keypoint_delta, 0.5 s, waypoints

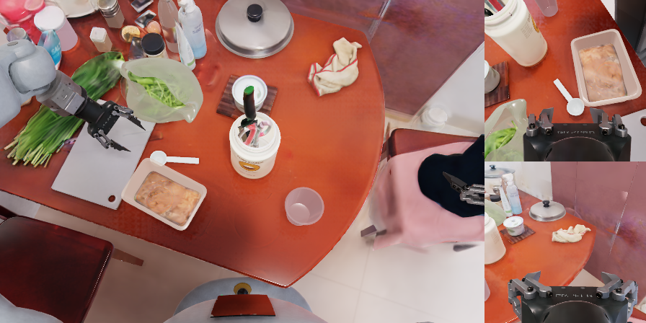R 464 756 270, -35 58 74, 90 0 43, 99. L -266 876 375, 51 85 -12, -56 22 -80, 63. Camera 1020, 0 94 34, 100 0 0

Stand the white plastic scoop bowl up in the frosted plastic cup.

R500500500496500498505500502 L533590505463511501499506479
